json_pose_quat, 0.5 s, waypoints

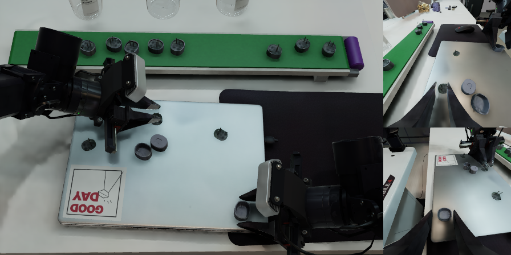R 230 -126 45, 14 83 -54, 99 -16 0, 43. L 403 19 45, 7 -88 -47, -100 -8 0, 22. Camera -2 -4 724, 48 -5 -87, -2 -100 5
{"right": {"position": [0.230, -0.126, 0.045], "rotation": [0.312, -0.667, -0.568, -0.367], "gripper": 0.043}, "left": {"position": [0.403, 0.019, 0.045], "rotation": [0.350, 0.627, -0.583, 0.380], "gripper": 0.022}}

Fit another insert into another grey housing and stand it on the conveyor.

{"right": {"position": [0.232, -0.127, 0.042], "rotation": [0.304, -0.673, -0.567, -0.365]}, "left": {"position": [0.404, 0.018, 0.041], "rotation": [0.347, 0.629, -0.583, 0.380], "gripper": 0.023}}
